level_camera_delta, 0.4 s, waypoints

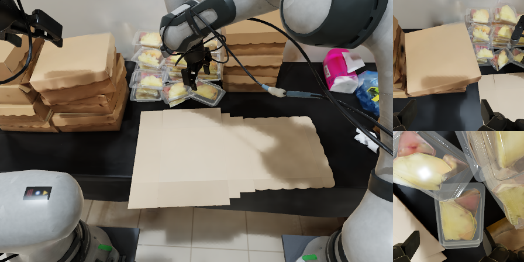R -1 631 685, 18 98 -4, 53 -7 84, 89. L -349 312 472, 1 87 50, 100 1 -5, 89. Camera 724, -2 81 59, 100 3 0

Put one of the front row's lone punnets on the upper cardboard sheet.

R501510512501497499500
